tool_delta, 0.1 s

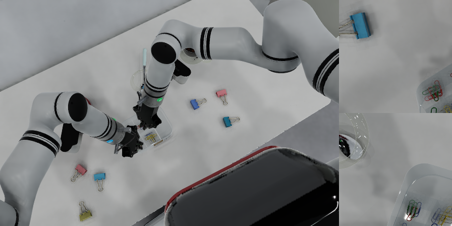R -76 745 211, -22 94 -26, 75 0 -66, 6. L -90 744 149, 34 94 -4, 11 0 99, 6. Camera 806, 0 95 32, 100 0 0

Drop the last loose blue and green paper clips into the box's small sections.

R499491500501500504494 L502506499500499500494
